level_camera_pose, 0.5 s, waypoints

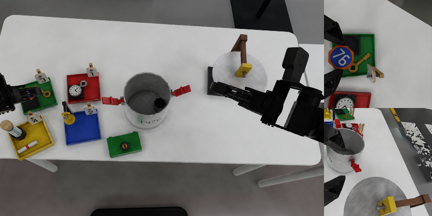R 219 669 319, -43 72 54, 84 55 -6, 49. L -379 859 367, -5 90 42, 96 -8 28, 43. Camera 962, 8 93 36, 100 -8 0
R555667330457572554584555494049 L405715342495590542596492528043

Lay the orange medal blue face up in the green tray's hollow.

R564665337479573565595531496048 L399731344486593534593500537000
